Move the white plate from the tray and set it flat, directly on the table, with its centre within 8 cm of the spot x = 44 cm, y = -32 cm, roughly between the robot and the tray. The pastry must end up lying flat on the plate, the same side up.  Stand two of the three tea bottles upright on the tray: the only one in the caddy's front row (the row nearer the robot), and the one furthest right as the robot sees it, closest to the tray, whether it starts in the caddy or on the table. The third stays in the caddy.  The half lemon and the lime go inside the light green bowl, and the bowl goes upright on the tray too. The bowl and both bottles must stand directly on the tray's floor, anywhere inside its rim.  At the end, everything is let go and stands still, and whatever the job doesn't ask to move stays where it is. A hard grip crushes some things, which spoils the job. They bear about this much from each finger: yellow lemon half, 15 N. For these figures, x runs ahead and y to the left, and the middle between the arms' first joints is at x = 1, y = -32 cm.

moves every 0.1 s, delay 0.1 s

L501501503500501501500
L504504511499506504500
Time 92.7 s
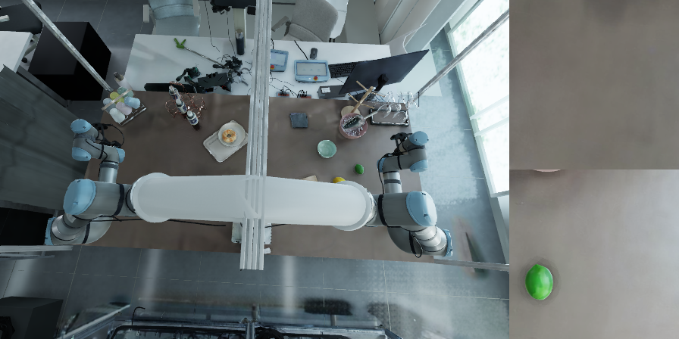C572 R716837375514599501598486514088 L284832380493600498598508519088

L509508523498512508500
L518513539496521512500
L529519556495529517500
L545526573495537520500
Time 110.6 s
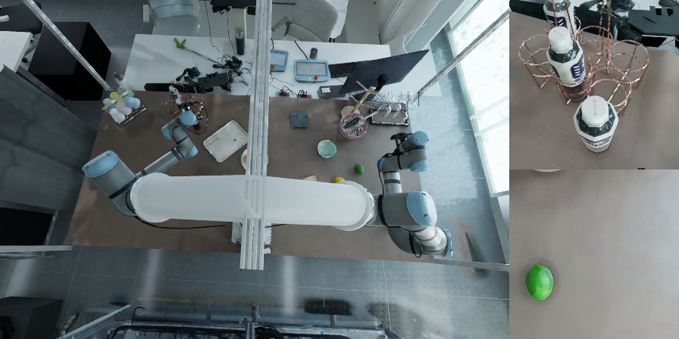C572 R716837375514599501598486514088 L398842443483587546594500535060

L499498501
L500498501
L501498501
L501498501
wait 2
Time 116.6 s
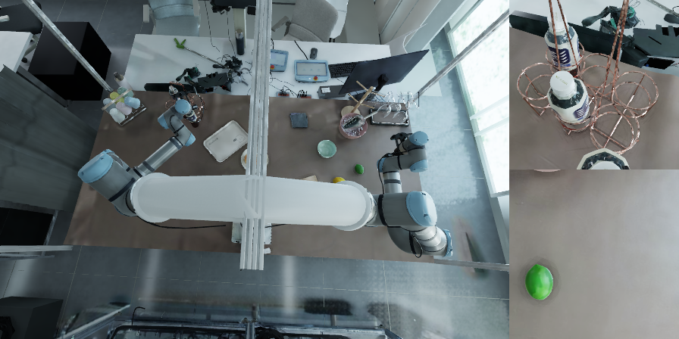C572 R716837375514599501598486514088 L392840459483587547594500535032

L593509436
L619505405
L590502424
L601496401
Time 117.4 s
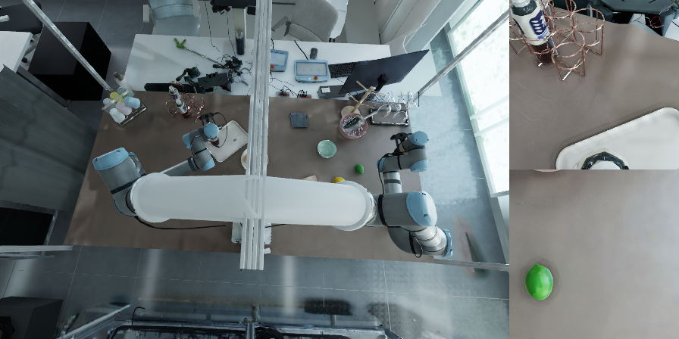C572 R716837375514599501598486514088 L435841419482587546593501536032

L529494461
L516496478
L508498489
L505499494
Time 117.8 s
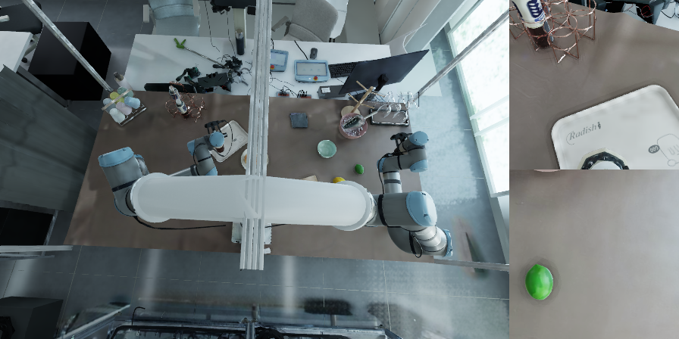C572 R716837375514599501598486514088 L441839410482587546594500535032

L503500497
hold
hold
L499500502
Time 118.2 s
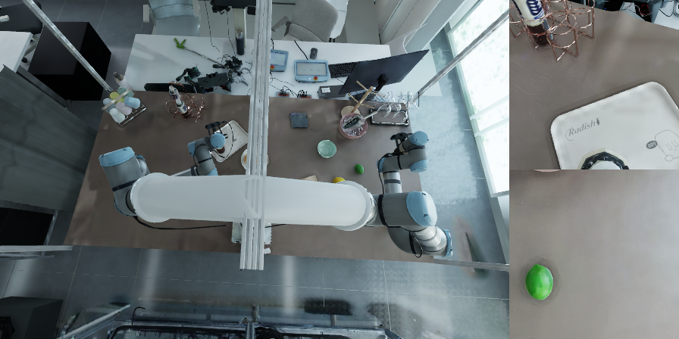C572 R716837375514599501598486514088 L442839408483587546594500535032

L498500502
L498500502
L498506502
L498512502
L498518501
L498522500
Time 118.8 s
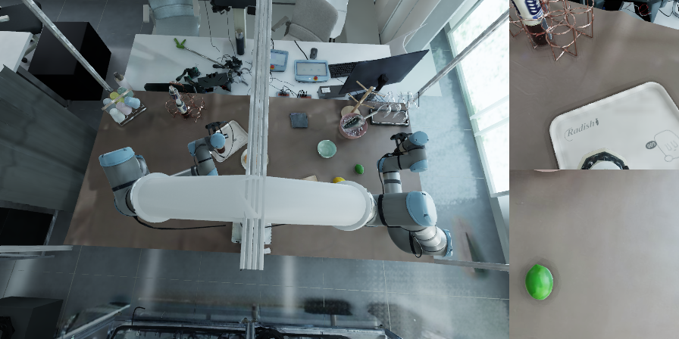C572 R716837375514599501598486514088 L442840409483587546594500535032

L499521499
L500519499
L500515499
L500513499
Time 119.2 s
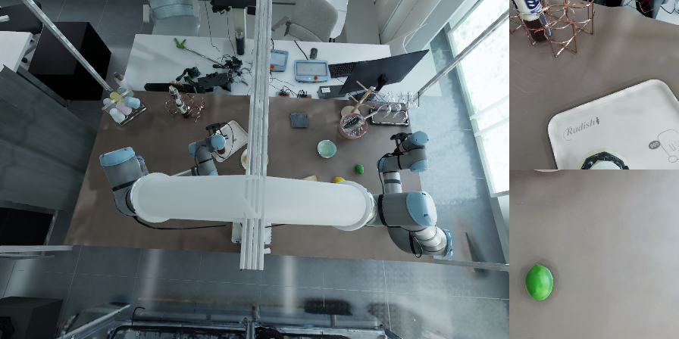C572 R716837375514599501598486514088 L442845409483587546594500535032

L499510499
L499508498
L499505498
L500504498
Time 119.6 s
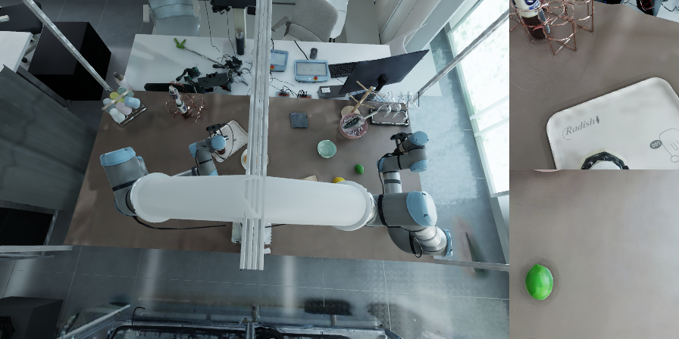C572 R716837375514599501598486514088 L442847409483587546594500535032

L500502499501500500538
L500502499500500500538
L500501499500500500538
L500501499500500500538
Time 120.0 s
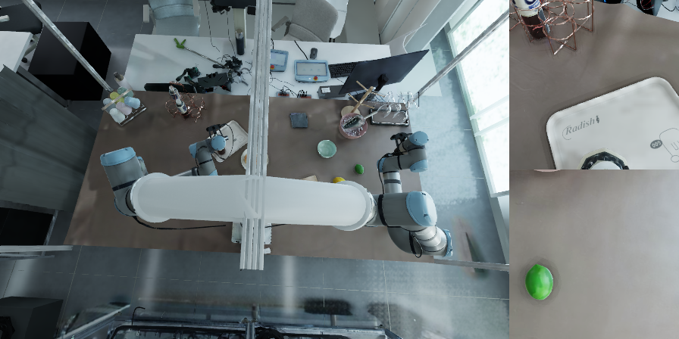C572 R716837375514599501598486514088 L442847409483587547594500535036

L499501499500500500534
L499501499500500500519
hold
hold
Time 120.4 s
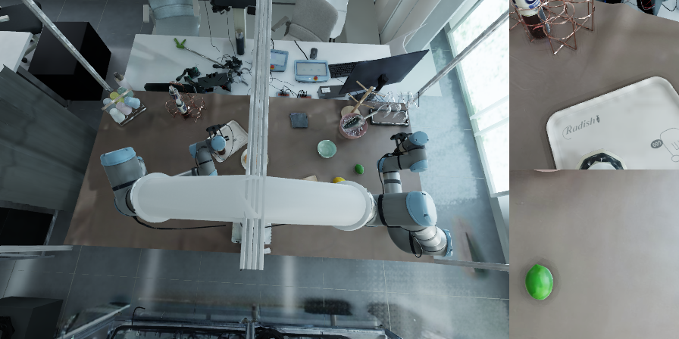C572 R716837375514599501598486514088 L441848409483587546594500535070

hold
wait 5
L503479491500500500489
L506459483500500500489
L492447493500508500489
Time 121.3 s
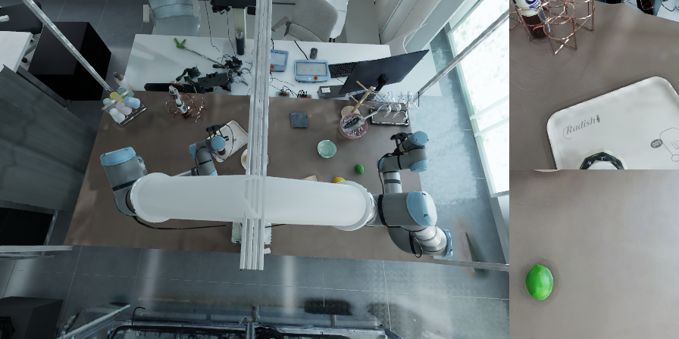C572 R716837375514599501598486514088 L441845408483587547594500535070

L478442507500516500490
L476455511500515500495
L479469512500512500500
L487482508500507500500
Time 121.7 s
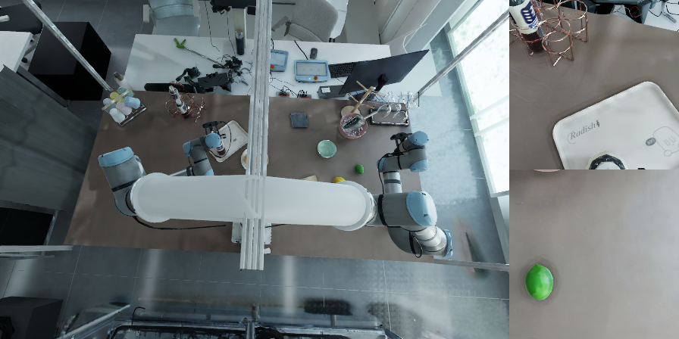C572 R716837375514599501598486514088 L438833409488587548597499525059

L493491504500504500500
L496496502
L497498501
L498499501
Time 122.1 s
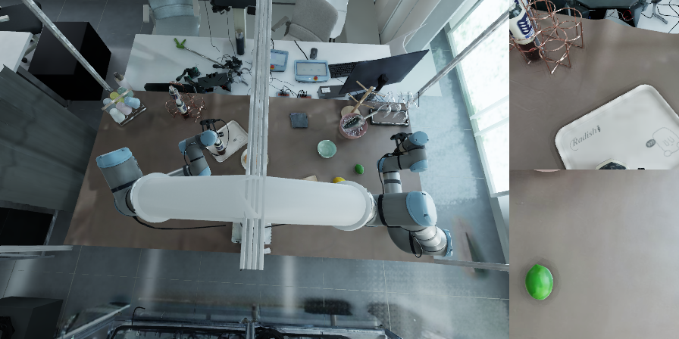C572 R716837375514599501598486514088 L436831410490587548598499522059

hold
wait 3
L498502505
L489506519500501501500
L475512540499503501500
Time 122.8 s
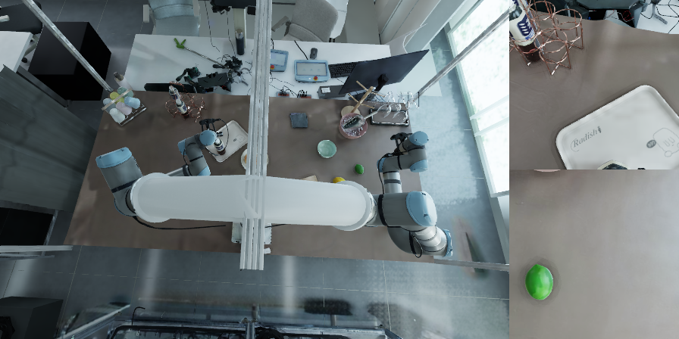C572 R716837375514599501598486514088 L436831410490587548598499522059

L455517563498506501500
L432519585498509501500
L407518600498511501500
L421512581499509500500
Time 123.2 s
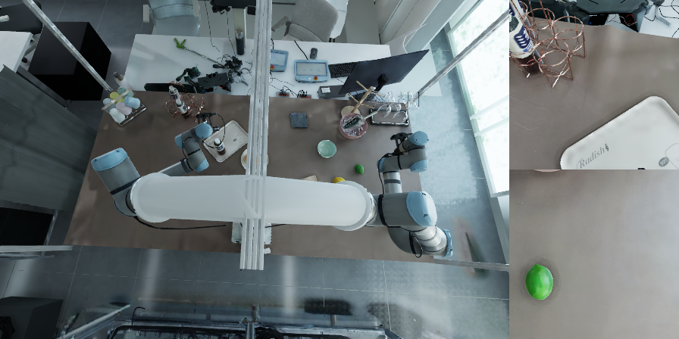C572 R716837375514599501598486514088 L425835427492588548599501516059

L404508583499511500500
L390502579500512500500
L410500561500509500500
L398496559501510499500
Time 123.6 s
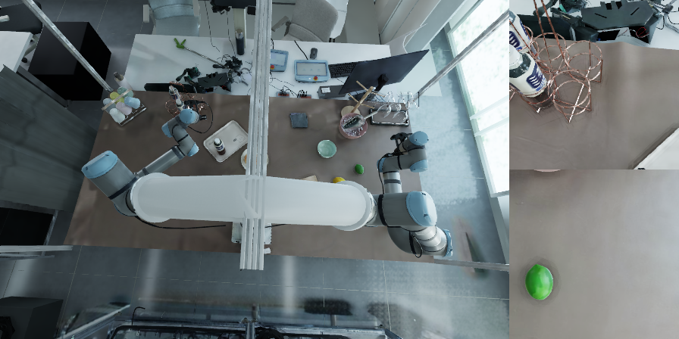C572 R716837375514599501598486514088 L403836448496588548600501507059

L396493551502510499500
L398491544502510499500
L414492533502509499500
L440494520501506500500
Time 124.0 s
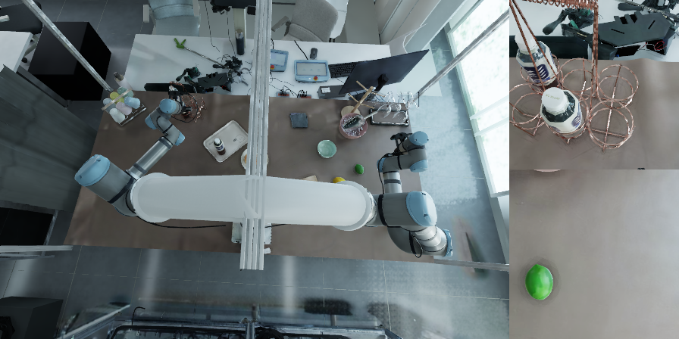C572 R716837375514599501598486514088 L379835461501587549600500499059

L463496511501504500500
L480498505
L490500502
L495500501
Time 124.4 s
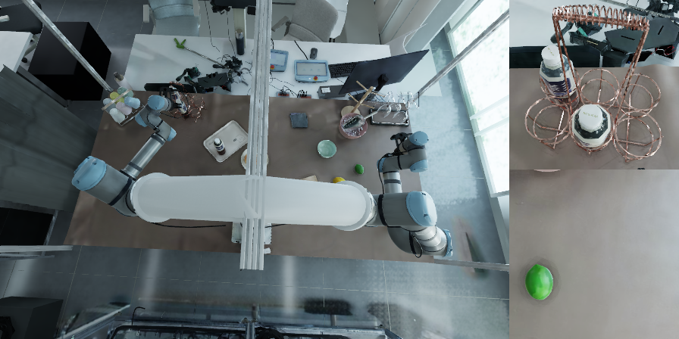C572 R716837375514599501598486514088 L371834464502587550600500496059

L497501500
hold
hold
hold
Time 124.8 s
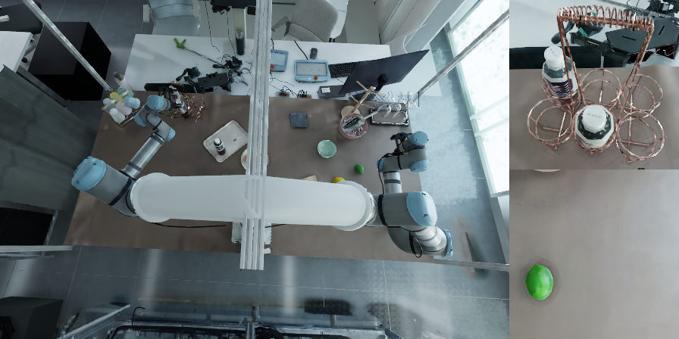C572 R716837375514599501598486514088 L370834464502587550600500496059

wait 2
L500502506
L499505511
L499507516
L499508520
L499509522
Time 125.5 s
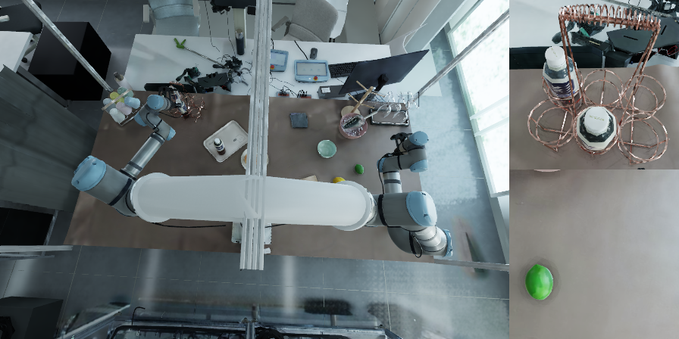C572 R716837375514599501598486514088 L370836467502587550600500496059

L499509523
L499509523
L499507519
L499509518
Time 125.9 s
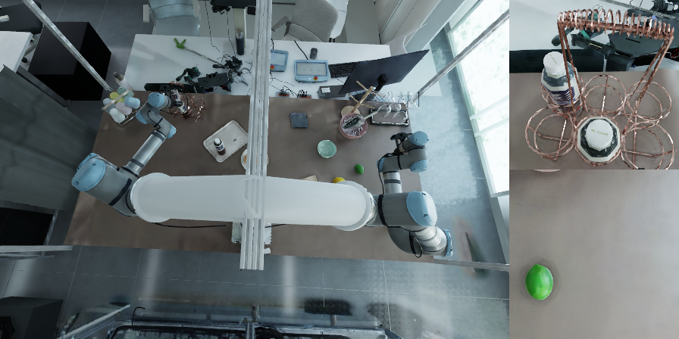C572 R716837375514599501598486514088 L369838472502587550600500496059

L500511517
L500513517
L500515517
L501517517
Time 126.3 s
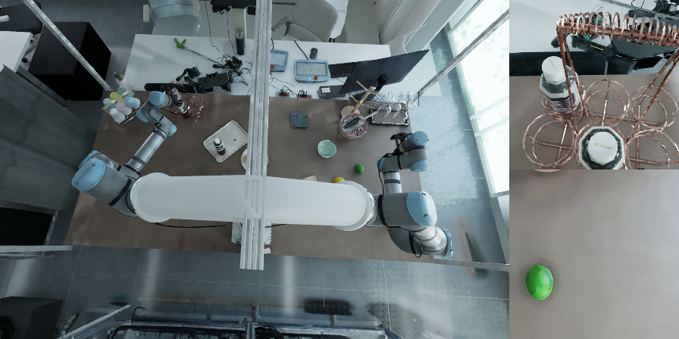C572 R716837375514599501598486514088 L368841476502587550600500496059

L502518517
L502518517
L502514513
L503512510
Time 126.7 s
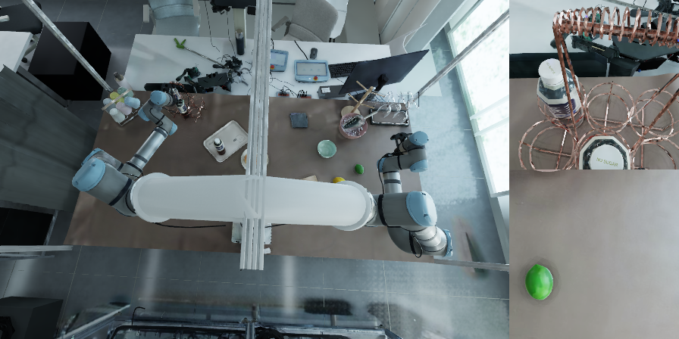C572 R716837375514599501598486514088 L368845480502587550600500496059

L503510508
L503509506
L503508506
L503507504
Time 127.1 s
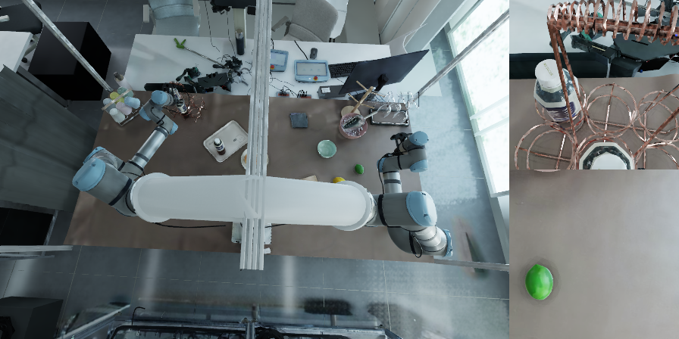C572 R716837375514599501598486514088 L368847481502587550600500496059

L503505504
L503504502500500500460
L504502502500500500460
L504501501500500500460
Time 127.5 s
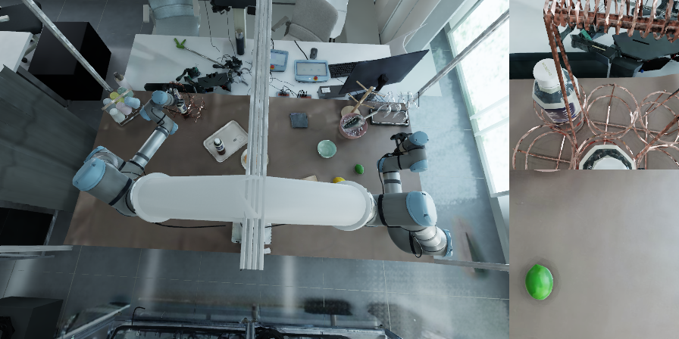C572 R716837375514599501598486514088 L368849482502587550600500496059

L504501501
L503501501500500500460
L503501500500500500474
L502500500500500500477
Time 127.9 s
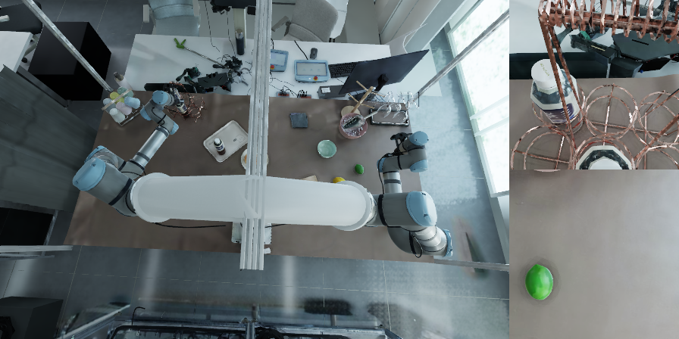C572 R716837375514599501598486514088 L369849482502587550600500496032

L501500500500500500477
L500500500500500500477
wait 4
L500479499
L500457499
L500436500
L497421501
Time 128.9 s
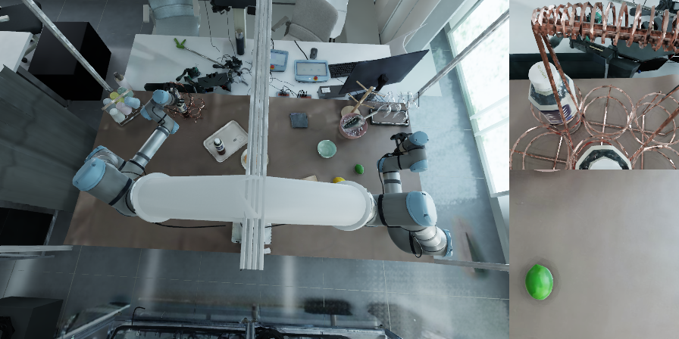C572 R716837375514599501598486514088 L370843482502587549600500496032

L497415500
L498411500
L499430501
L506436489
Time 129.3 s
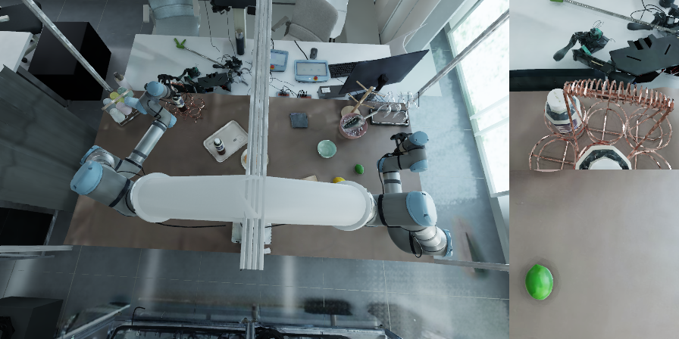C572 R716837375514599501598486514088 L369824482502587549600500496032

L512443477
L517443466
L520443458
L521442454
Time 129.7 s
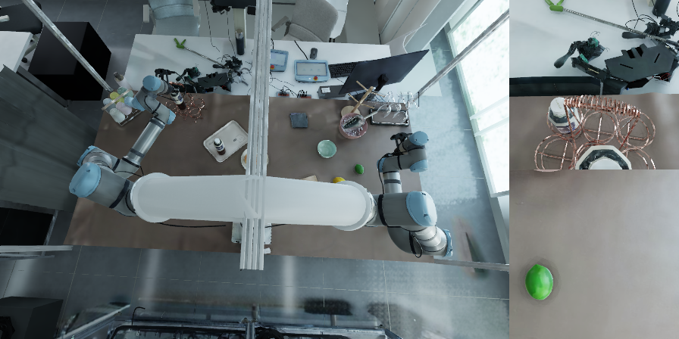C572 R716837375514599501598486514088 L373811476502587549600500496032

L522442452
L517455463
L511469474
L505481485
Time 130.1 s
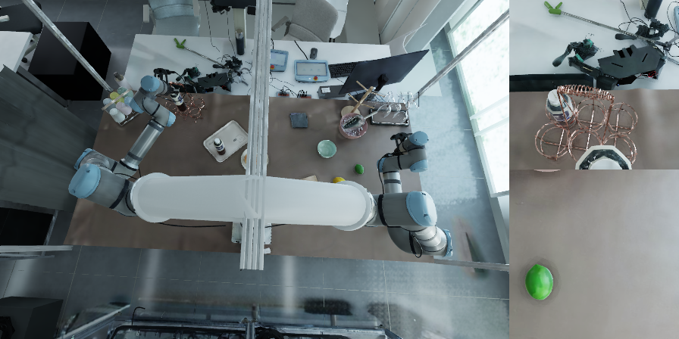C572 R716837375514599501598486514088 L378799466502587549600500496032

L501489493
L499494497
L498496499
L498497500
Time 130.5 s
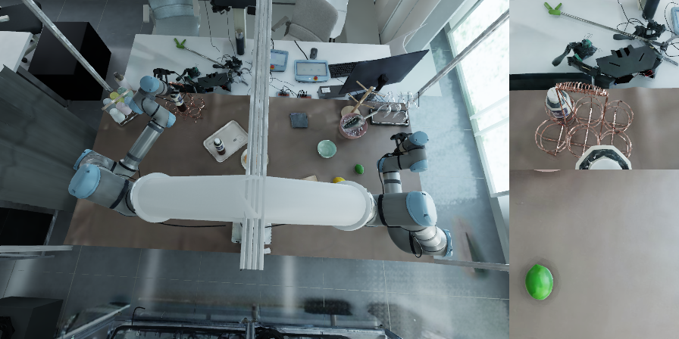C572 R716837375514599501598486514088 L378797464502587549600500496032

L498498500
hold
hold
hold
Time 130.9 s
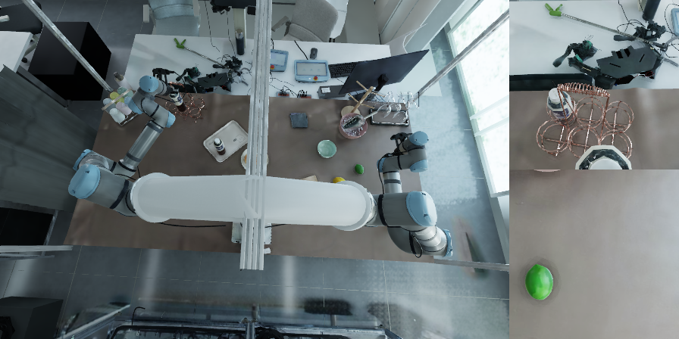C572 R716837375514599501598486514088 L378796464502587550600500496032

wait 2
L509508499
L532526494499500501490
L566552484
L602578469498500502490
L591567472
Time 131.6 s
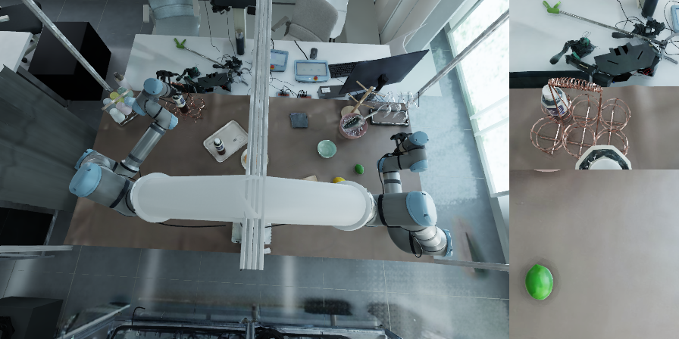C572 R716837375514599501598486514088 L386804462501587549600501497032

L611578457
L584557465
L600566451
L608568439501500499490
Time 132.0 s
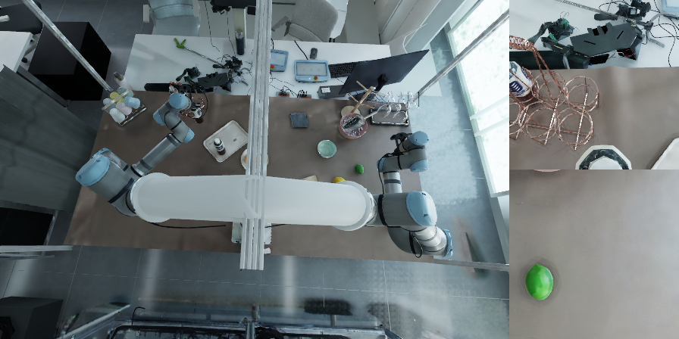C572 R716837375514599501598486514088 L409821452500588548600502496032

L588554448
L586551444501501498490
L568538453
L549527465
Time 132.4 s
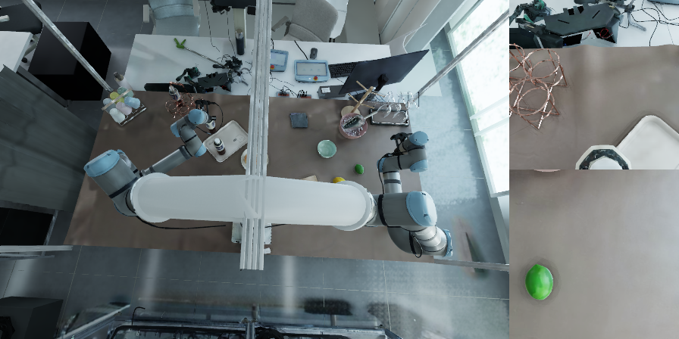C572 R716837375514599501598486514088 L431835438501587549600501496032

L532516477
L518508487
L510504493
L506501496
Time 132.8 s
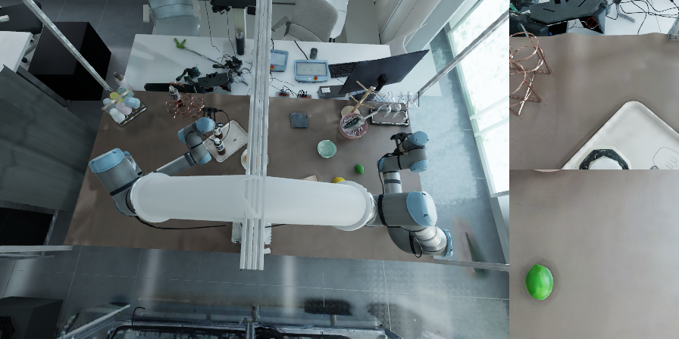C572 R716837375514599501598486514088 L437839433502587549600500496032

L504500498
L503500499
hold
hold
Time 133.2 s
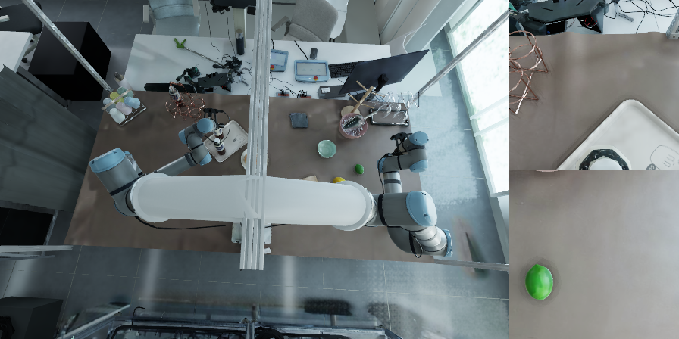C572 R716837375514599501598486514088 L438839432502587549600500496032

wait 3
L499506500
L499512500
L499518500
L498523500
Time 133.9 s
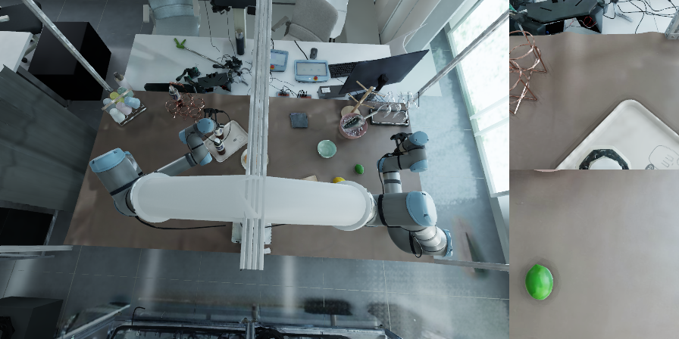C572 R716837375514599501598486514088 L439840432502587549600500495032

L498521500
L498519500
L498515500
L498513500
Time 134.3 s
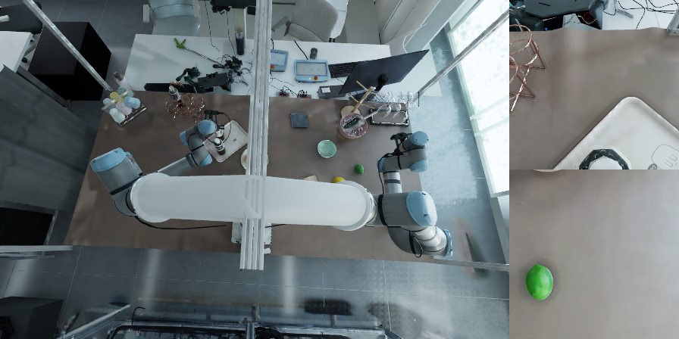C572 R716837375514599501598486514088 L439845433502587549600500495032

L499510499
L499508499
L499506499
L498504500
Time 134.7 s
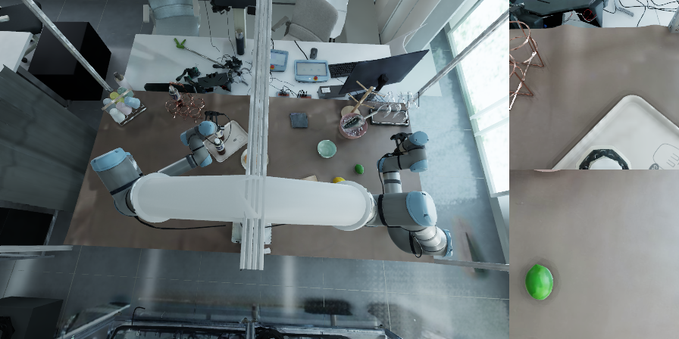C572 R716837375514599501598486514088 L439847432502587549600500495032

L498503500500500500539
L498502500500500500539
L498502500500500500539
L499501500500500500539
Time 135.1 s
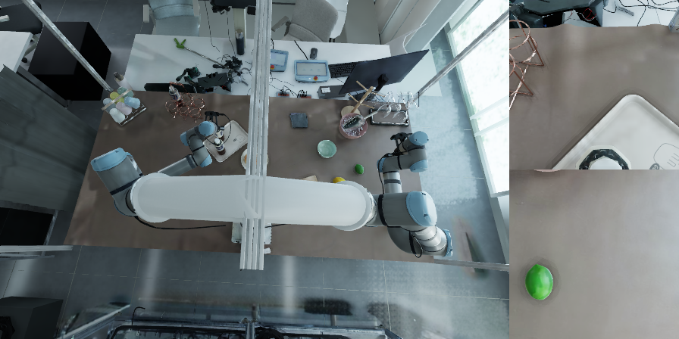C572 R716837375514599501598486514088 L438847433502587549600500495036

L499501500500499500535
L499501499500499500519
hold
hold
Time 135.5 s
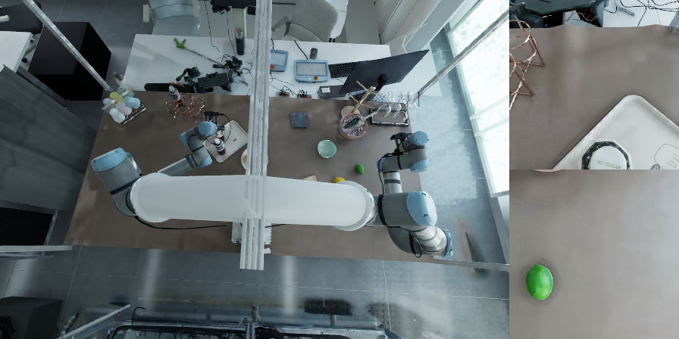C572 R716837375514599501598486514088 L438847433502587549600500496071

hold
hold
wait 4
L500481490
L498463480
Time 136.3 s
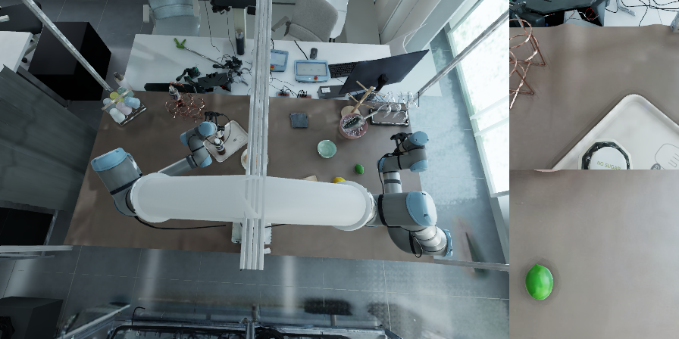C572 R716837375514599501598486514088 L438847432502587549600500496071

L483451473500500500517
L468445471500500500517
L452445472500500500517
L442447474500500500517
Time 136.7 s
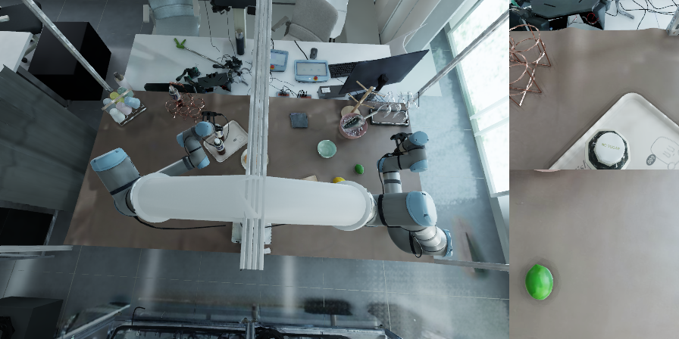C572 R716837375514599501598486514088 L434836426502587549600500496079

L435449475500500500509
L432450475
L430451476
L430451476
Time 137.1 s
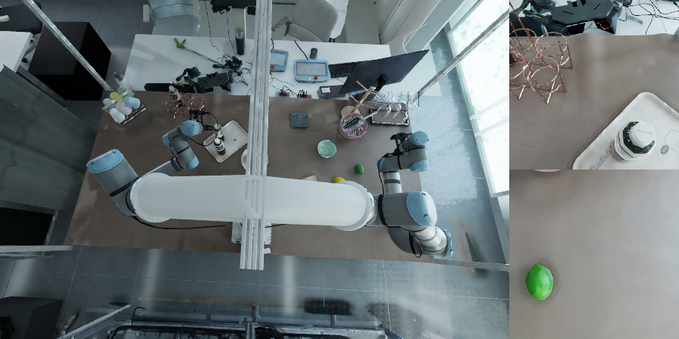C572 R716837375514599501598486514088 L418824420502587549600500496087

L430451476
L430451476
L430451476
L430451475
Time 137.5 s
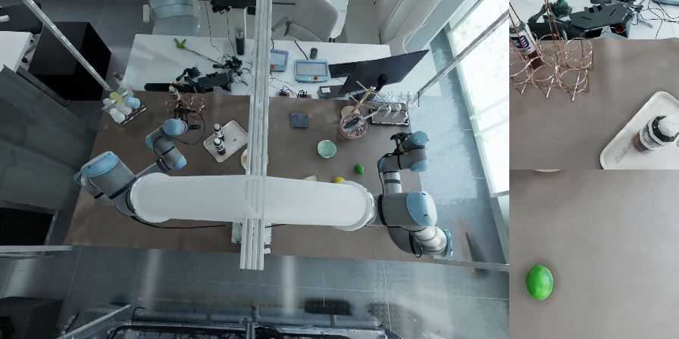C572 R716837375514599501598486514088 L401812415502587549600500496088

L447463481
L464474487
L480485493
L490492497
